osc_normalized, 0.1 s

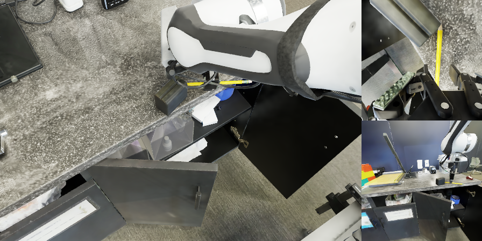R 731 43 22, -3 1 -100, 89 -46 -3, 41. Camera 373 320 679, 40 -23 -89, -50 -87 0

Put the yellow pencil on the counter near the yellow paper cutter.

[-0.002, 0.001, -0.015, 0.000, 0.000, 0.000, 0.05]
